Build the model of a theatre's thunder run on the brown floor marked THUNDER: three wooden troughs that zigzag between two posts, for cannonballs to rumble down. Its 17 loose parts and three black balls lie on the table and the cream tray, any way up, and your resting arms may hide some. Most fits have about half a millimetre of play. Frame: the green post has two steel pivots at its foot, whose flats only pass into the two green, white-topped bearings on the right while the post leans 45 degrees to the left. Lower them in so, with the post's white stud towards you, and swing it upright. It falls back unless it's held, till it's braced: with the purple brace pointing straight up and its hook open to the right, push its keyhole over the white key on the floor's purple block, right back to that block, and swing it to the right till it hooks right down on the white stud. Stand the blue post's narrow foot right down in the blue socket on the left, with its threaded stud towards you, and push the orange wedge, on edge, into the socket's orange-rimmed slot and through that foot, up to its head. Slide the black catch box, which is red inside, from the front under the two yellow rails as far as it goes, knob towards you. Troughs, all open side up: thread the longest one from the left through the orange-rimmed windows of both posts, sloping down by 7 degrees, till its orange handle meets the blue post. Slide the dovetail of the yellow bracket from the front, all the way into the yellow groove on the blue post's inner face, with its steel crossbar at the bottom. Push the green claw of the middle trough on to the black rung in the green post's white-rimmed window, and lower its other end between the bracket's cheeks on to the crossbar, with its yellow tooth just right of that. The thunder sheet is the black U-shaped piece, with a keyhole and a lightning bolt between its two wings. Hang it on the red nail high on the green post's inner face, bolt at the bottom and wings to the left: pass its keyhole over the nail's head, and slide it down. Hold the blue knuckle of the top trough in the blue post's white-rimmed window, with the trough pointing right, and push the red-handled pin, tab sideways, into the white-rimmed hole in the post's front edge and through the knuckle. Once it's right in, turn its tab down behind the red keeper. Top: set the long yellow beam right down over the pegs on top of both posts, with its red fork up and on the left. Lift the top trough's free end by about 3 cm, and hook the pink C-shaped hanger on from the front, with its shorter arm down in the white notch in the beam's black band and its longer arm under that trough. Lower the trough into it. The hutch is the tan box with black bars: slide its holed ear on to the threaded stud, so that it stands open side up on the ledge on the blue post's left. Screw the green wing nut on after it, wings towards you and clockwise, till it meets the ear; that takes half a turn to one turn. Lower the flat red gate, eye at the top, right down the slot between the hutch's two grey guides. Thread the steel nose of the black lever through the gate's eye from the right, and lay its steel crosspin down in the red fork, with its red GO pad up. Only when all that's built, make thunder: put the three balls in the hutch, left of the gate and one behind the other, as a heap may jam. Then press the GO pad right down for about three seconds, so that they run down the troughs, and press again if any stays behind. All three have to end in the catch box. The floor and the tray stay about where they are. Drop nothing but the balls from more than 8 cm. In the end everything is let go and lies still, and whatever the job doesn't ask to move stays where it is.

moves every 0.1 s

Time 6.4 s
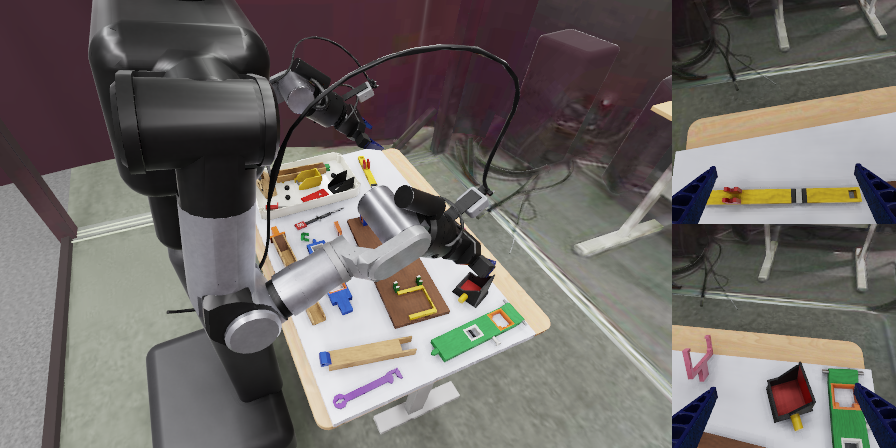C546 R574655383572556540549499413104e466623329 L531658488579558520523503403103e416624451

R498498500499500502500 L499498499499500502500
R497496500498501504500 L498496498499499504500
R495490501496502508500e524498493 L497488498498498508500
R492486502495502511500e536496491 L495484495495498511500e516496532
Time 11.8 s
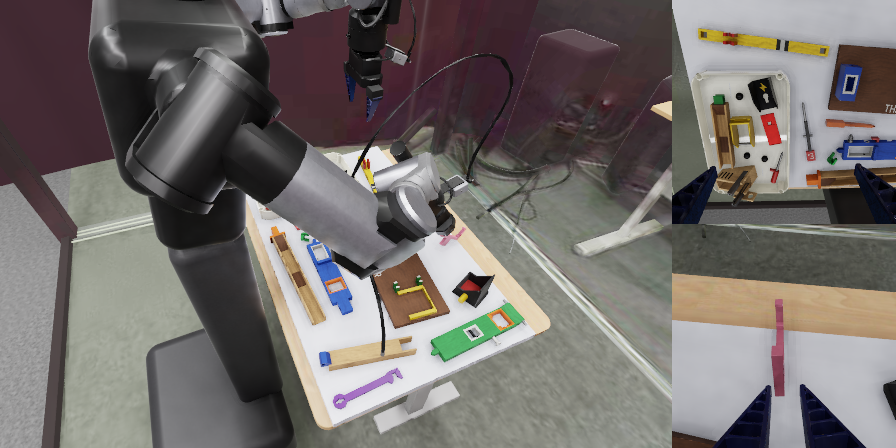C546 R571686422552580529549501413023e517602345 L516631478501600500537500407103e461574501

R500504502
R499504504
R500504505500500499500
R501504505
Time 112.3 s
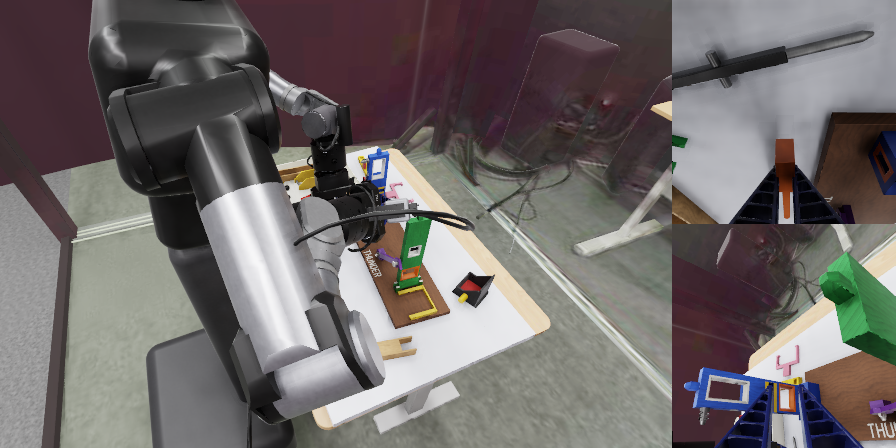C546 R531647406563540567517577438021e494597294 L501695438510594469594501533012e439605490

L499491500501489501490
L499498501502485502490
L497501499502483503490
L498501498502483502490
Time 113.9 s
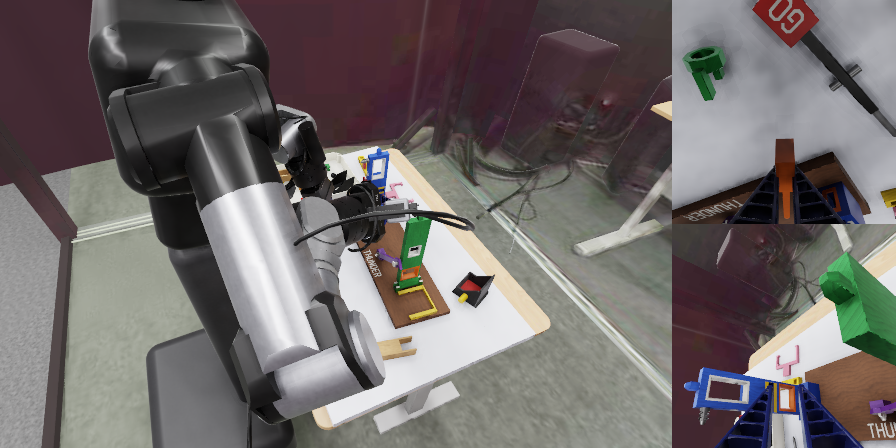C546 R531647406563540567517577438021e494597294 L497694437526596497519498598012e419618473

L496502496500481498490
L497502498499481498490
L496503499499482498490
L497504501499482497490
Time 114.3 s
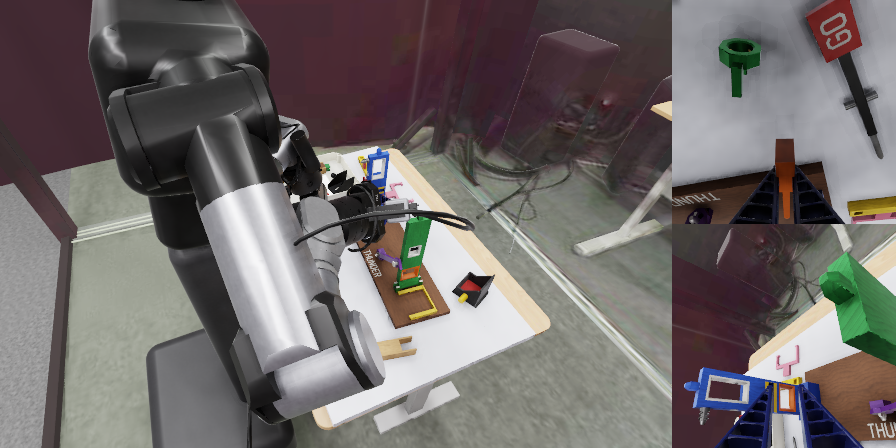C546 R531647406563540567517577438021e494597294 L496695437530595504492498600012e414621464

L497506500499483497490
L497507501499484498490
L497505500499489499490
L498503501500493499490
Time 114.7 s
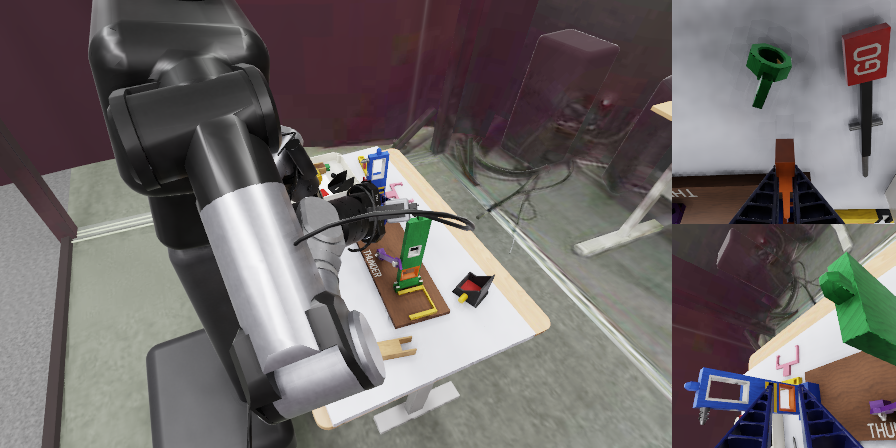C546 R531647406563540567517577438021e494597294 L495697438532594509473500596012e410622457

L499502501500497499490
hold
hold
hold
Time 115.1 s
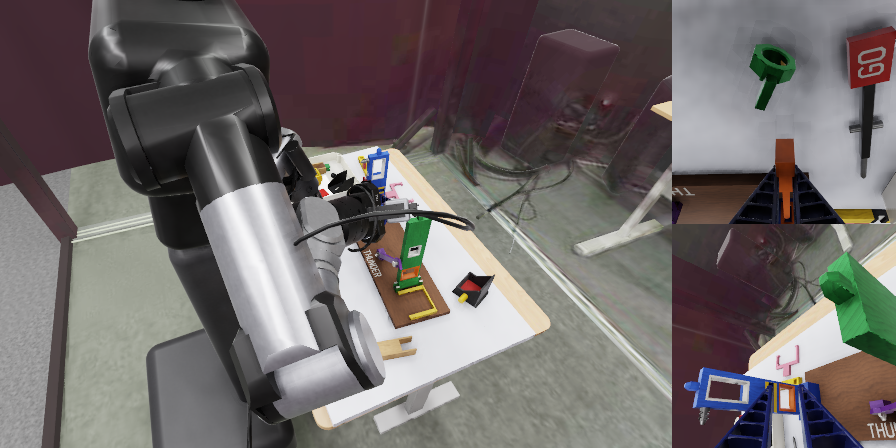C546 R531647406563540567517577438021e494597294 L495697437533594510472500596012e410622456

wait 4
L502500501500500501505
L504501502
L508499502
L508499500
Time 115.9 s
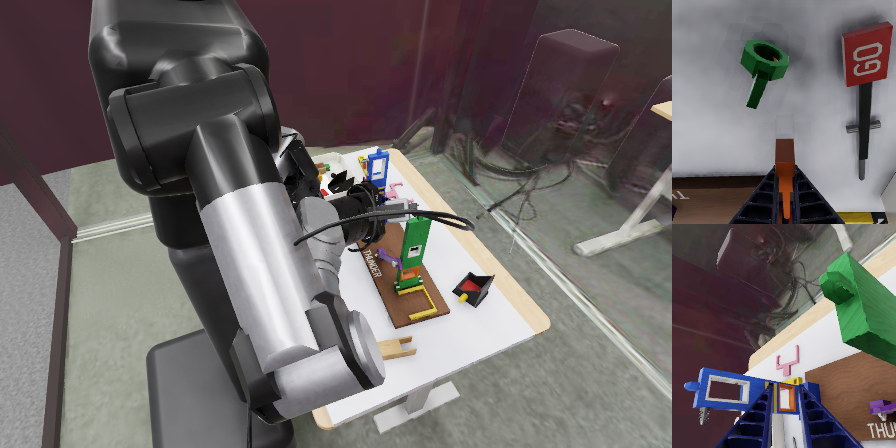C546 R531647406563540567517577438021e494597294 L496698438531594510472500596012e411622456

L508499500
L507499501
L508498501
L508499501
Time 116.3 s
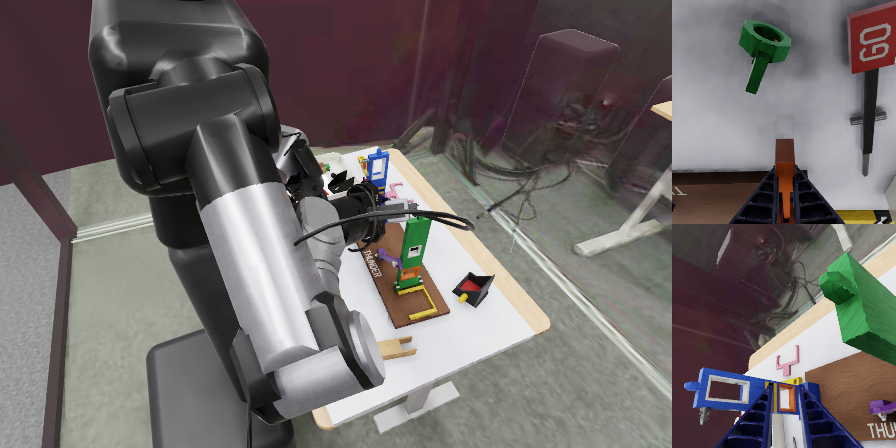C546 R531647406563540567517577438021e494597294 L498698439531594510472500596012e413622457

L509499502e509500506
L509499502e510500507
L507499502
L506499502
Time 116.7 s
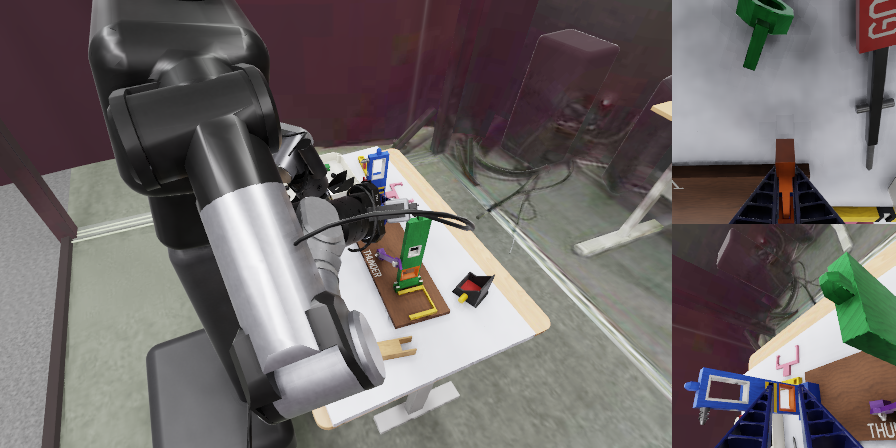C546 R531647406563540567517577438021e494597294 L501698440532594509472500596012e416623458

L506499502
L507499502
L507499502
L508499502
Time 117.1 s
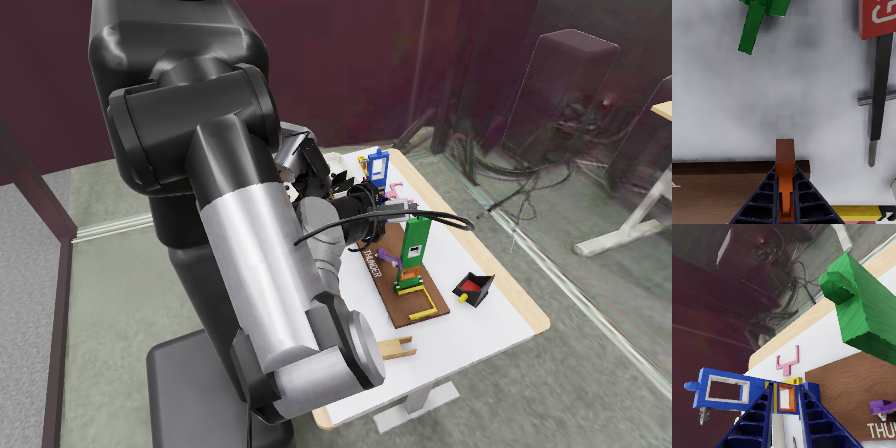C546 R531647406563540567517577438021e494597294 L503698440531594509472500596012e418623458

L507499502
L508499502
L509499502
L508498502
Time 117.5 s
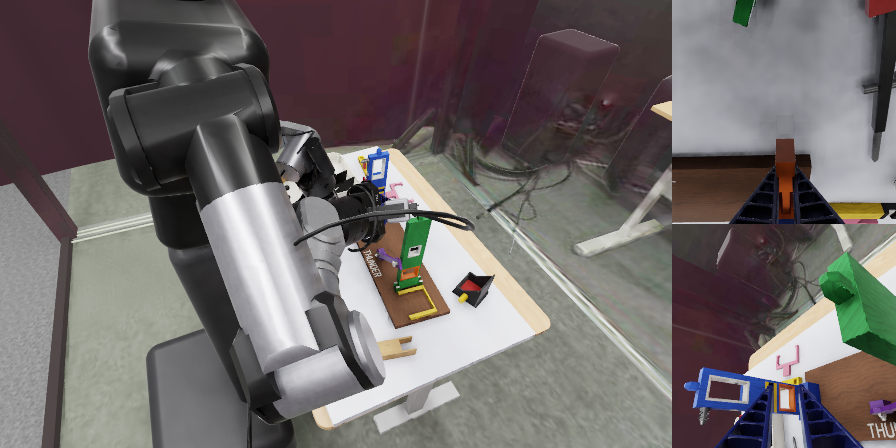C546 R531647406563540567517577438021e494597294 L505698441532594509472500596012e420623459

L507498502e508499506
L508499502e509499506
L507499502
L506500502
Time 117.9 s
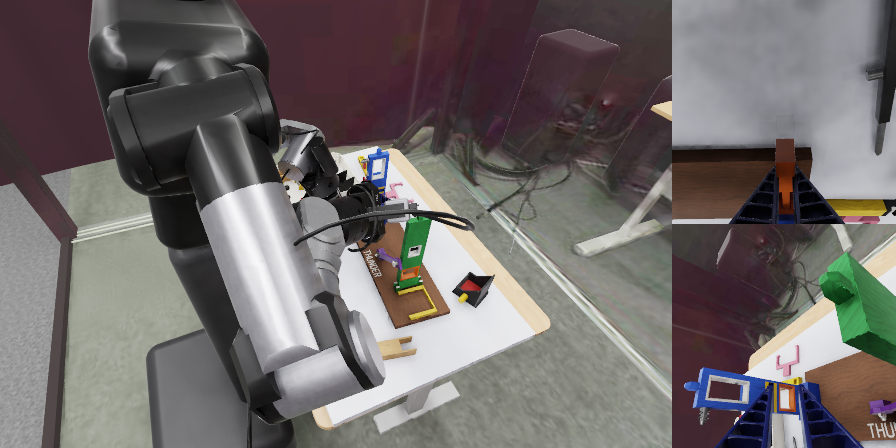C546 R531647406563540567517577438021e494597294 L507698441532594509472500596012e423623460

L507499502
L507499502
L508499502
L508499502
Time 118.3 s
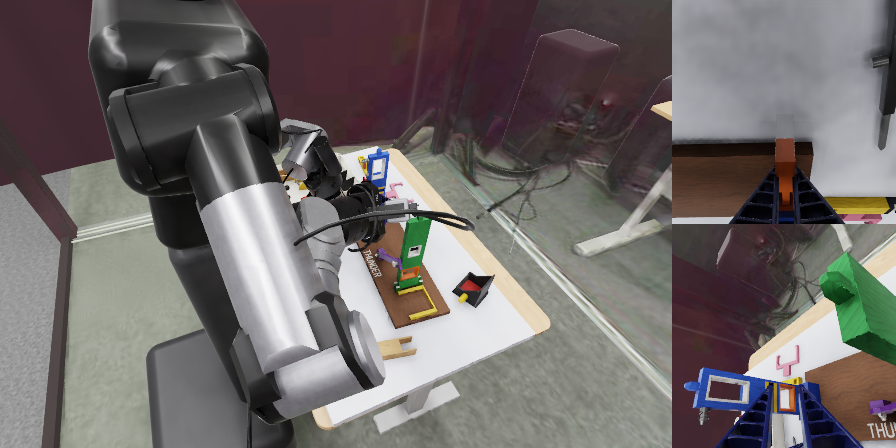C546 R531647406563540567517577438021e494597294 L509698442532594509472500596012e425623460

L507499502
L507499502
L508499503
L507499502
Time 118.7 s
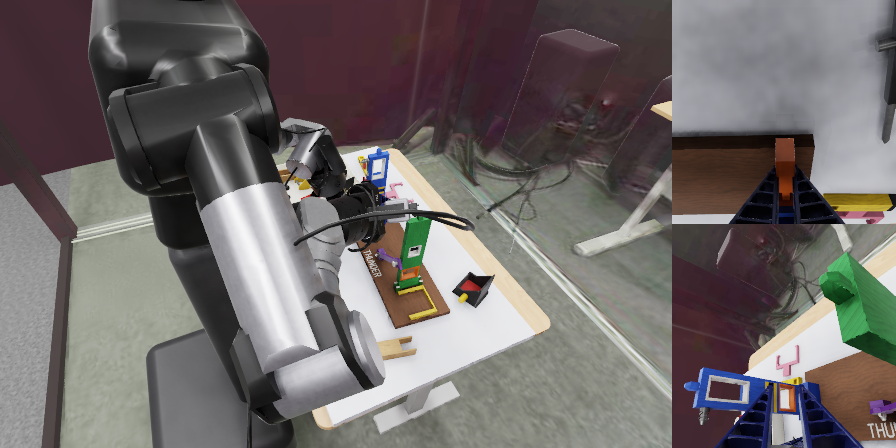C546 R531647406563540567517577438021e494597294 L512698443532594509472500596012e427623460

L507499502
L508500503e509498506
L500500500
L500500500500500500500
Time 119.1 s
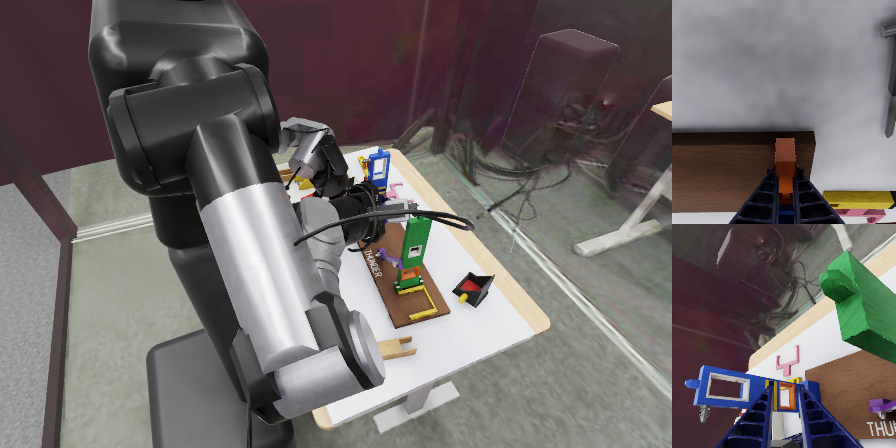C546 R531647406563540567517577438021e494597294 L513698443532594509471500596012e428622462

hold
hold
hold
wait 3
L500499500500500500508
